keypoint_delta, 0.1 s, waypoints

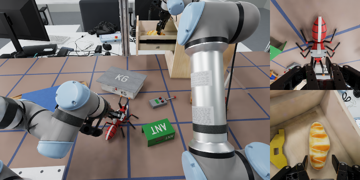R 169 390 1062, -8 93 37, 52 -28 81, 60. L -102 529 450, 19 85 50, -93 0 36, 32. Camera 644, 0 65 76, 100 1 0

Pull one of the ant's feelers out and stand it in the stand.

R501404479522489533481511469 L505551515503500498494500502
